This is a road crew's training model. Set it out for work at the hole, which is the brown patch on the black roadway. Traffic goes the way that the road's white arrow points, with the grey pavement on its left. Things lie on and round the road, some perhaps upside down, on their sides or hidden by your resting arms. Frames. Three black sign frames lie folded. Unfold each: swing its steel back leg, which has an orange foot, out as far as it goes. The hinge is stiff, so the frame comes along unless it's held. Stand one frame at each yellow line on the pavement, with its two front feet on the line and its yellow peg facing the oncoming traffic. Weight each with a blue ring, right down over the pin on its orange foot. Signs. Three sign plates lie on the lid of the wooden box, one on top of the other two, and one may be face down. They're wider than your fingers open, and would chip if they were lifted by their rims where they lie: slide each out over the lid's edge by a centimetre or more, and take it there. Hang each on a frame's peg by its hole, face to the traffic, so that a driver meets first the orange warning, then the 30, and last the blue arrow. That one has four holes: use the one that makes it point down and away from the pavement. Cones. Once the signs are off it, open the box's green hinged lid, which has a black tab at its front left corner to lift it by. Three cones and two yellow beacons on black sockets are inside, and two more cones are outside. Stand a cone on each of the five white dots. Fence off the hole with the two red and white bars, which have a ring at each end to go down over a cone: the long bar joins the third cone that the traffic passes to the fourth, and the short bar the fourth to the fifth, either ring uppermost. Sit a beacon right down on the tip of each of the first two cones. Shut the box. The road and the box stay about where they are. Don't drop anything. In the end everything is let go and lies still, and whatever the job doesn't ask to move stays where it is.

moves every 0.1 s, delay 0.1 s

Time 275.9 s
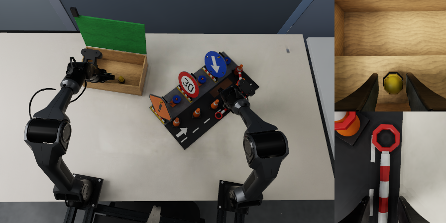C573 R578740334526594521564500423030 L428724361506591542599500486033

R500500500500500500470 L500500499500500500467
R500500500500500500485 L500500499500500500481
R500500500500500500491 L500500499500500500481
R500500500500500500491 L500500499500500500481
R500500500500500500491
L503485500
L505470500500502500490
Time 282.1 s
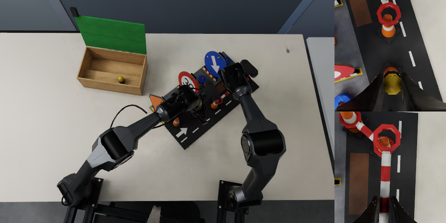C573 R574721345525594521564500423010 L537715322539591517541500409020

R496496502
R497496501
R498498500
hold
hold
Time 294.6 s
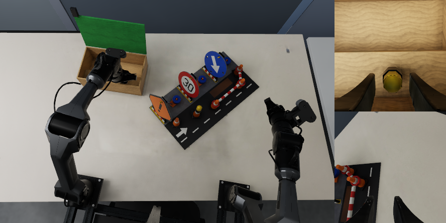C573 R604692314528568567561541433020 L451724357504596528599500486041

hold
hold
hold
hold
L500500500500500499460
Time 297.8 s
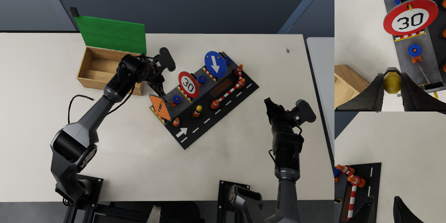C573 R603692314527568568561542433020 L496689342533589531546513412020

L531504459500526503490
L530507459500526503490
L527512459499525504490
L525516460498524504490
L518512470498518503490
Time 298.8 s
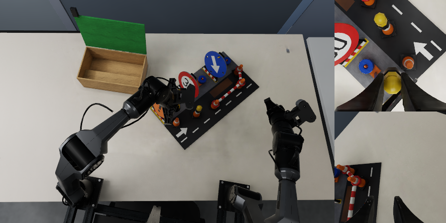C573 R603692314527568568561542433020 L513702317534594507489511401020

L503522483494507504490
L503519485495506503490
L503512487496505502490
L503510489496504502490
L503509491497503502490
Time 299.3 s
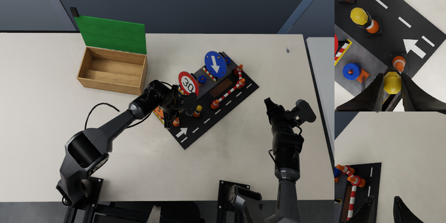C573 R603692314527568568561542433020 L513710314530595500482505402020

L503510491496502502490
L503509491496502502490
L503509491496502502490
L503508491496502502490
L503505491497502501490
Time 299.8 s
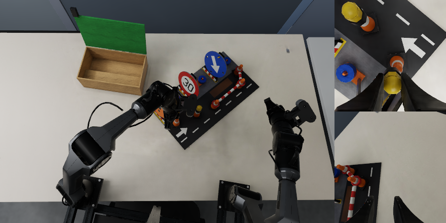C573 R603692314527568568561542433020 L513714313528596497482503402020

L503502492498502500490
L504500492
L503500491498502500490
L503499492
L503499492
L502499493
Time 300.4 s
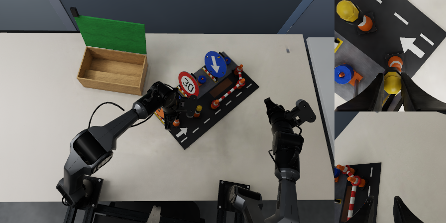C573 R603692314527568568561542433020 L513715313527596496481501402020

L501499495
L500499497
hold
hold
hold
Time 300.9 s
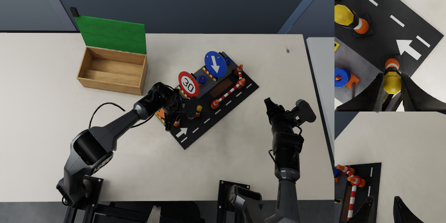C573 R603692314527568568561542433020 L513715311527596495480500402020

hold
L501501500
L501502501501501501490
L501504500
L501505500
L500506502
L499508502
L499510503
L500512503
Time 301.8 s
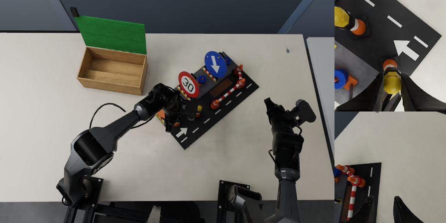C573 R603692314527568568561542433020 L514716310527596494479500402020

L501513504
L501512504
L501512504
L500512503
L501508503
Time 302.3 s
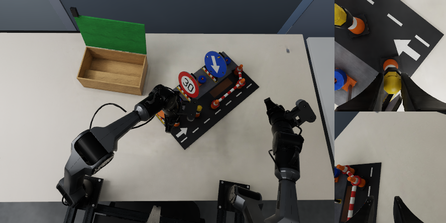C573 R603692314527568568561542433020 L513718310526596494479500402020

L501505503
L502504504
L501503503
L501502502
hold
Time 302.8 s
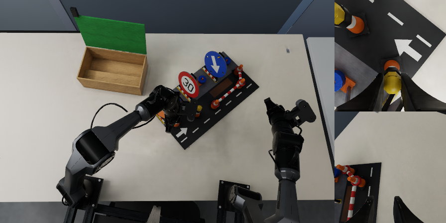C573 R603692314527568568561542433020 L514720311526596494479500402020

hold
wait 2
L499500501500500500525
L499500501500500500525
L500500501500500500519
hold
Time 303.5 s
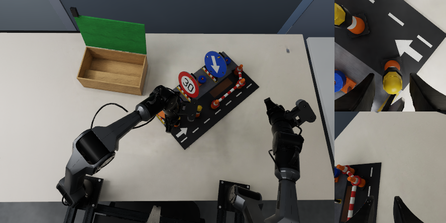C573 R603692314527568568561542433020 L514720311526596495479500402042

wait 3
L496487502501499498500
L493475504503499497500
L492461512505497494500
L491452520507494492500
L489449534508489490500
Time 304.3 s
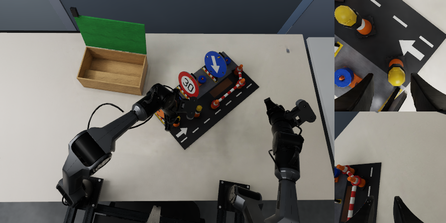C573 R603692314527568568561542433020 L513714313530595499480505402043

L489448543509485489500
L483450549508481488500
L478452551507479488500
L476459547506480489500
L477464541506482490500
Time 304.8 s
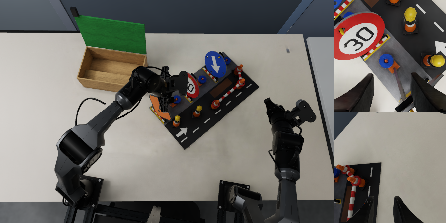C573 R603692314527568568561542433020 L507697331541590516502516401043

L479468536505484490500
L478469533505484490500
L476469533505484490500
L475470532505484490500
L474470531505484490500
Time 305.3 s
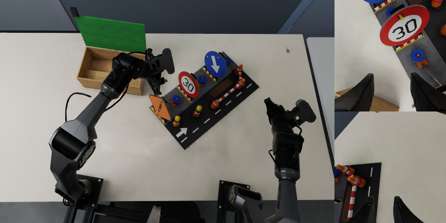C573 R603692314527568568561542433020 L498688346544585530525521405043

L472471530505484490500
L471471530505484490500
L470471529505484490500
L468471528505484489500
L468472527505484489500
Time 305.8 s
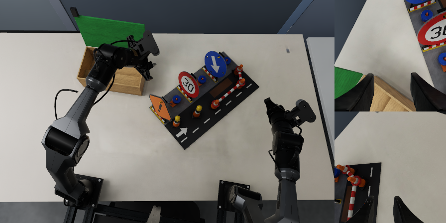C573 R603692314527568568561542433020 L486682359543579543546522414043

L466472526505484490500
L465472525505484490500
L464473524505484490500
L476478517504489492500
L475479516505489492500
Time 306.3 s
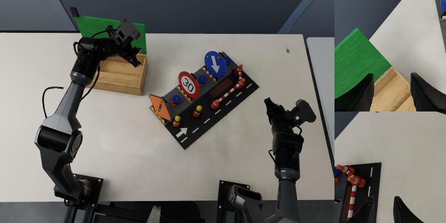C573 R603692314527568568561542433020 L471676369540573555564520426043

L471479517505488491500
L464479520505485490500
L472482514504489492500
L472481513504489493500
L469480514505488492500
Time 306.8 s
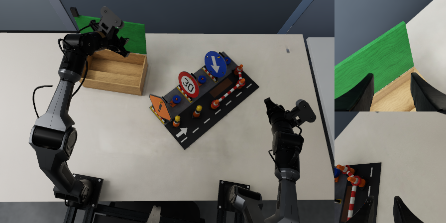C573 R603692314527568568561542433020 L460672376536568563576518437043

L463479517505486491500
L470482513505489492500
L470482512505489492500
L467484513505488492500
L461484514505486491500
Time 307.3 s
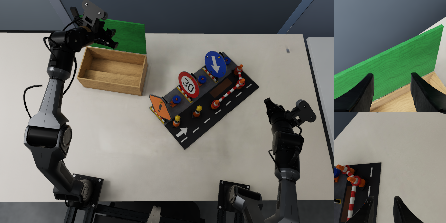C573 R603692314527568568561542433020 L447669381531563571585515450043

L469486511504489493500
L468487510504489493500
L466488511505488492500
L460489513505486491500
L469491510504489493500
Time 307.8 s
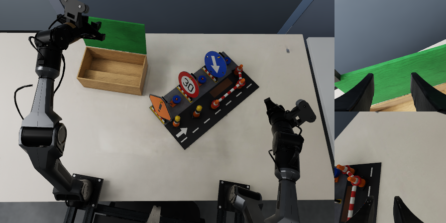C573 R603692314527568568561542433020 L433665386524558578593510464043

L470495509504490493500
L472495509504491494500
L473496509504491493500
L474498507503492494500
L481498505502494495500
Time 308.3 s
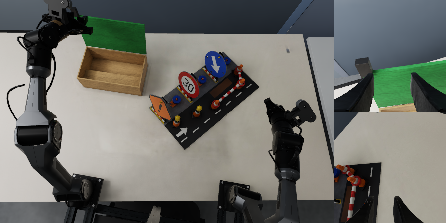C573 R603692314527568568561542433020 L422664389518554583597506475043

L485499505502495495500
L488499505502495495500
L488499505502495496500
L488499504502495496500
L489499504502496496500
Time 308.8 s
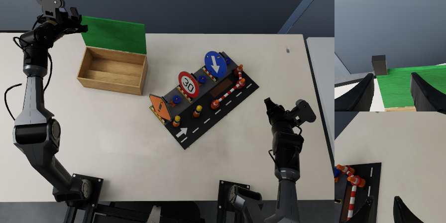C573 R603692314527568568561542433020 L416666391514552584598503482043

L488499504502496497500
L489500504502496497500
L492499503502497497500
L495497502502498497500
L496498501501498497500
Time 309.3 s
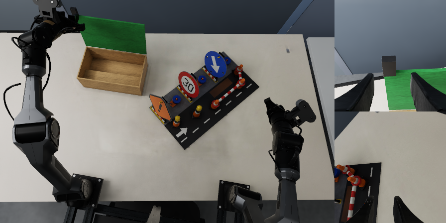C573 R603692314527568568561542433020 L413666392512551585599502484043

L497499500501498497500
L497499500501498498500
L497499500
L497498500
L498497500
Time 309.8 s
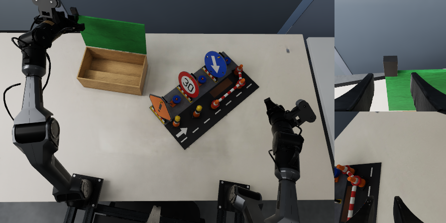C573 R603692314527568568561542433020 L413666392512550586599501486043

L499498500
L500498500
L501498500
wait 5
L502502506
L504505512500501500500
L503505511
L503509512
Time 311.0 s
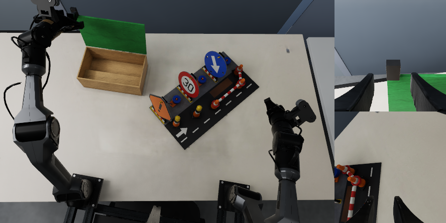C573 R603692314527568568561542433020 L412666394512549586599500487043

L504510512
L505510513
L505509509
L505508507
L505508507
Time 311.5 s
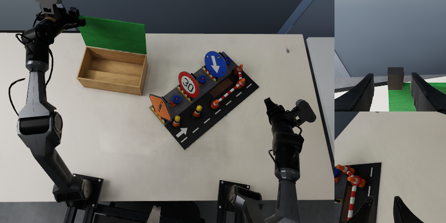C573 R603692314527568568561542433020 L412668398512548587599499487043

L505508507
L505510507
L506510507
L505508505
L505507503
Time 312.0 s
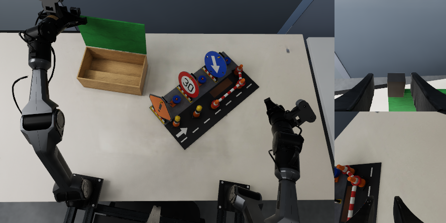C573 R603692314527568568561542433020 L413670401512548587599499487043

L504506501
L504505500
L504505500
L504505500
L503504500
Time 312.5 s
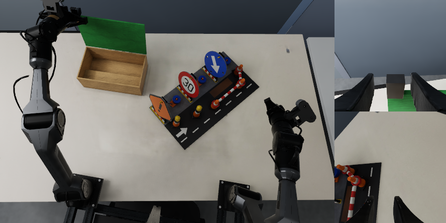C573 R603692314527568568561542433020 L413670402512549587599499487043

L502503500
hold
hold
L500500500500500500472
L500500500500500500472
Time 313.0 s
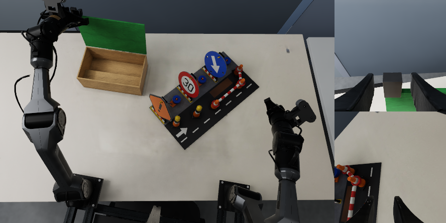C573 R603692314527568568561542433020 L414671402512550586599500486037

L500500500500500500484
hold
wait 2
L497499489500500500506
L495498477
L493500465
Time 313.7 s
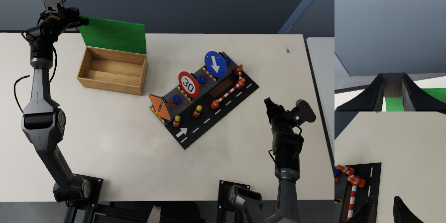C573 R603692314527568568561542433020 L413671400512550586599500486020

L493503458
L494504462499500500500
L494508461498500500500
L493512460497500500500
L494513462
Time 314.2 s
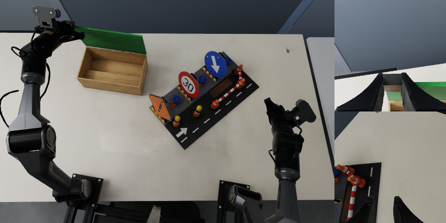C573 R603692314527568568561542433020 L411672385512550586599500487020

L494518462497500500500
L494522461496500501500
L495522464495500501500
L495526466494500501500
L494530466493500501500
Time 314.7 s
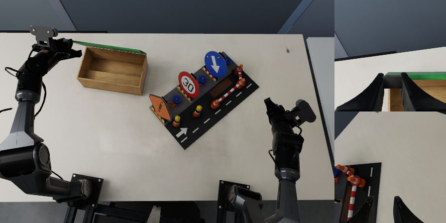C573 R603692314527568568561542433020 L409677371511554583599500487020

L495530468494500501500
L496535469493500501500
L495539470492500501500
L495538473492500501500
L496542476491501501500
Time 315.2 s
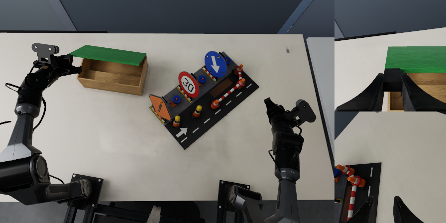C573 R603692314527568568561542433020 L408687359511560579599500487020

L496546477490500501500
L496545480491500501500
L496545483491500501500
L497541487492500501500
L498538490492499501500
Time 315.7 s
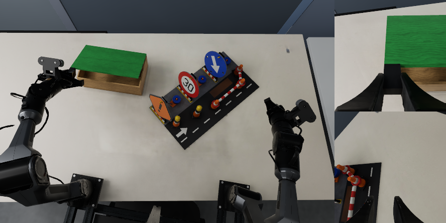C573 R603692314527568568561542433020 L406701351510568573599500486020

L499533492493499500500
L499525494495499500500
L499521495496499500500
L500518496497499500500
L500518496497499500500
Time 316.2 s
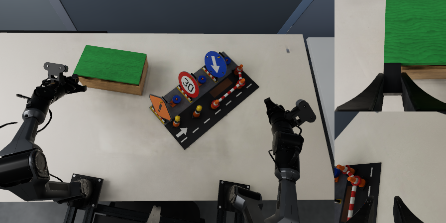C573 R603692314527568568561542433020 L406709349510573568599500486020

L500517497497499500500
L500517497497499500500
L501516497497499500500
L501514497
L501511497
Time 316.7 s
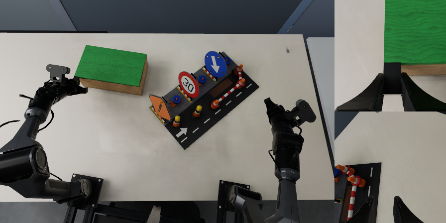C573 R603692314527568568561542433020 L406714348510575566599500486020

L501508498
L501507498
L501507498
L501507498
L501505498
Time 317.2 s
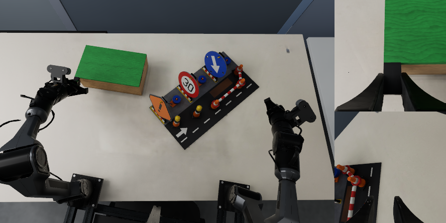C573 R603692314527568568561542433020 L406715348509575566599500486020

L501504498
L501503498
L501502498
L501502498
L501501498
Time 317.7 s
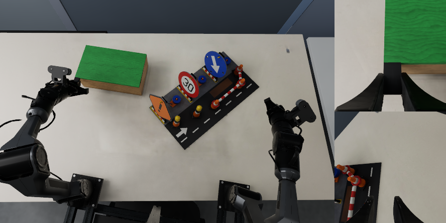C573 R603692314527568568561542433020 L406716348509575565599500487020

L501501498
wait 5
L500500500499501500519
L500500500499501500519
L499499501500501500511
L498498502
L497497503
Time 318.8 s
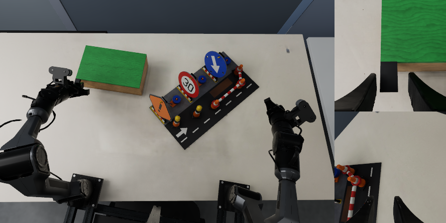C573 R603692314527568568561542433020 L407717347510576564599498486038

L497497503
L497498502
L497487494
L496476485502499501500
L499465474
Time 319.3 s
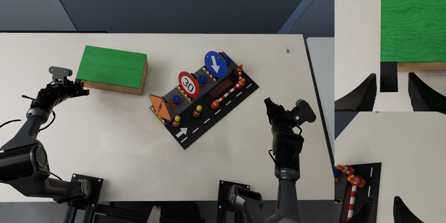C573 R603692314527568568561542433020 L407716347510576564599499485038

L502461465501500500500
L507462458
L510464455
L509473459
L506482466
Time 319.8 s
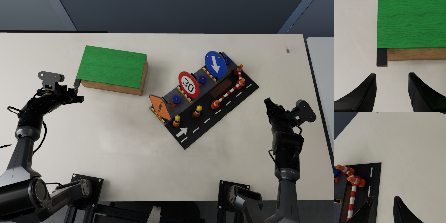C573 R603692314527568568561542433020 L409700333511574566599499485038

L504489474
L502491479
L501494485
L500495487
L499497488499498501500
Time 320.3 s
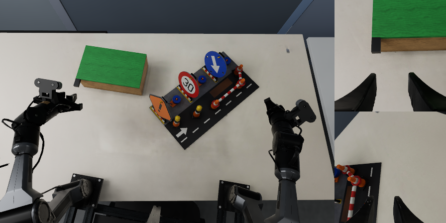C573 R603692314527568568561542433020 L411695325511575566599499484038

L499497488
L499497488
L500496488
L501496488
L500498491
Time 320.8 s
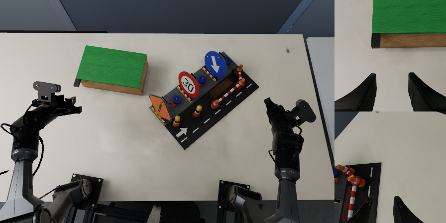C573 R603692314527568568561542433020 L411693322510575565599499485038

L499499494
L498500496
L498500496
L498500496
L498500496
L498500497
